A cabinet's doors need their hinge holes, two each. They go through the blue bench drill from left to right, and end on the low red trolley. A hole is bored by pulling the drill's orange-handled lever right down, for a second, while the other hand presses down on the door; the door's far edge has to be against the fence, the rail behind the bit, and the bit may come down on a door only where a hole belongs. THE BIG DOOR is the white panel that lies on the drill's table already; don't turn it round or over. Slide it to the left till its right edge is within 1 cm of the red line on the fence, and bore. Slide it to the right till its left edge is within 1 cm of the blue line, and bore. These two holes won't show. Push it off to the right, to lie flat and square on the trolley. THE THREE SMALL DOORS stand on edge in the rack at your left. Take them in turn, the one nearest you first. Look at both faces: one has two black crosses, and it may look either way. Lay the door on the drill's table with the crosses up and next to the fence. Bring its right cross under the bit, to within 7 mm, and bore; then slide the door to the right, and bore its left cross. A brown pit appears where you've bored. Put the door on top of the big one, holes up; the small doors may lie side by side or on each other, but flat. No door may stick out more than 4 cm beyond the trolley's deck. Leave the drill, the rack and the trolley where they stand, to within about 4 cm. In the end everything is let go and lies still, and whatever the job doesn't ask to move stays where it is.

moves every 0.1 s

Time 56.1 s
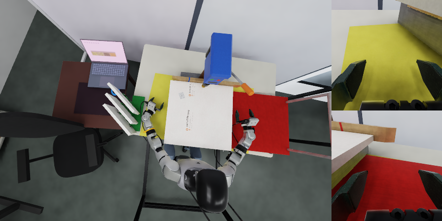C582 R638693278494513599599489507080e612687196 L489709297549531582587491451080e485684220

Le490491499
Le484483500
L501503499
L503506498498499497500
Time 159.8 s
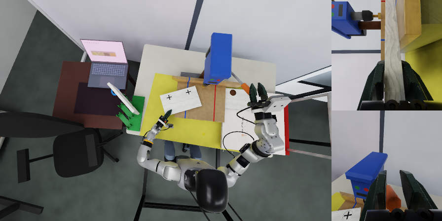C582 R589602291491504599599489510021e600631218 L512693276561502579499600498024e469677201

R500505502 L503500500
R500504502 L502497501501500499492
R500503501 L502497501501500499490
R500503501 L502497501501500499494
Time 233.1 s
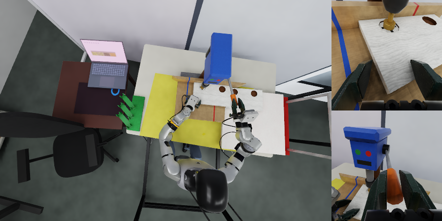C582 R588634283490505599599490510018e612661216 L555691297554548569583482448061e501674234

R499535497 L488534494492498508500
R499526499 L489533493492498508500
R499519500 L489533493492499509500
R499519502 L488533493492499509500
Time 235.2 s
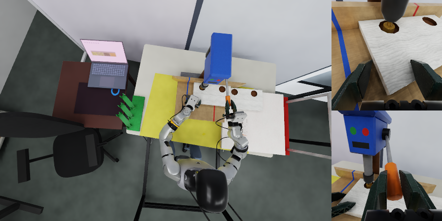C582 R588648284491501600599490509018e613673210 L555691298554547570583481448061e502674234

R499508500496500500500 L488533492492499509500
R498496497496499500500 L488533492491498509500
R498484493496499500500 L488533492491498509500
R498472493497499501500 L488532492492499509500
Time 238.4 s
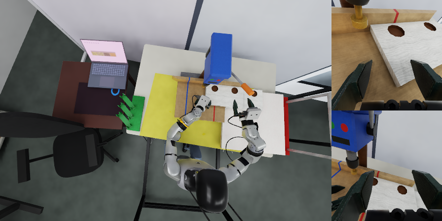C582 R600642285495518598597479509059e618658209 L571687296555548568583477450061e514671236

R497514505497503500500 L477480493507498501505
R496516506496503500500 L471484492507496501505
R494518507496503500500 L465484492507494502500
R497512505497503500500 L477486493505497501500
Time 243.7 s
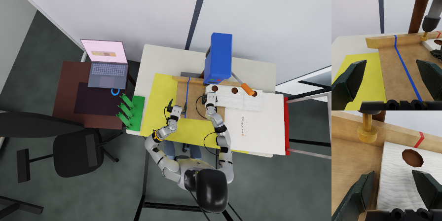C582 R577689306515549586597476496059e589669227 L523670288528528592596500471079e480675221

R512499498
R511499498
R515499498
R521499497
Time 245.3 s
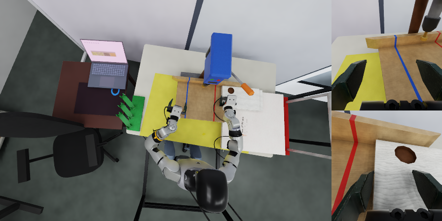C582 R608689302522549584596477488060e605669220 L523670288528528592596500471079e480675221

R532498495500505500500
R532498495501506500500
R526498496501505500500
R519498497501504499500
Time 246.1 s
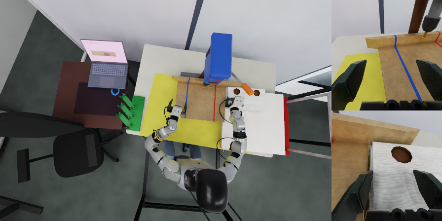C582 R620687299528547583595476482065e609667217 L523670288528528592596500471079e480675221

R506464483508500502513
R500459482509498503510
R496468486507498503508
R497476489505499502500
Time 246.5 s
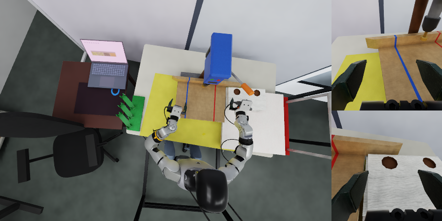C582 R621676293527541587595477480078e615666211 L523670288528528592596500471079e480675221

R498487494503499502500
R500493497
R501497499e499504500
R501498499
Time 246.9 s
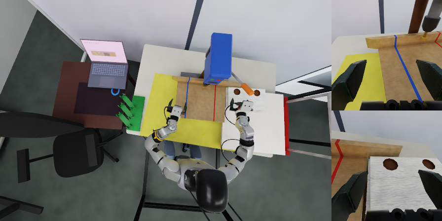C582 R620674292526539588596479481079e615666210 L523670288528528592596500471079e480675221

R503498499
R504497499
R502499499
R502499499
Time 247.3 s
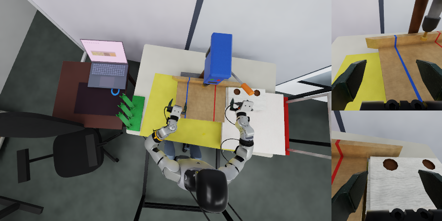C582 R620674292526539588596479481079e615666211 L523670288528528592596500471079e480675221

R502499499
R502498499
R502498499
R502499499
R502498499
R502498499
R502498499
R502498499
R502498499
R502499500
hold
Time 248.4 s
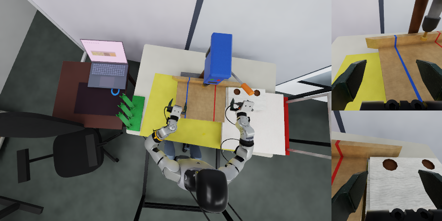C582 R621673292526539588596480481079e615667211 L523670288528528592596500471079e480675221

hold
hold
hold
hold
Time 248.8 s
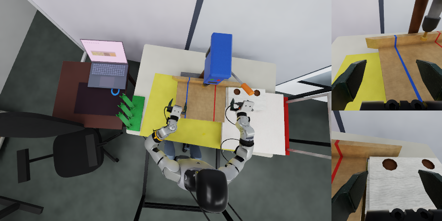C582 R621673292526539588596480481079e615667211 L523670288528528592596500471079e480675221

done
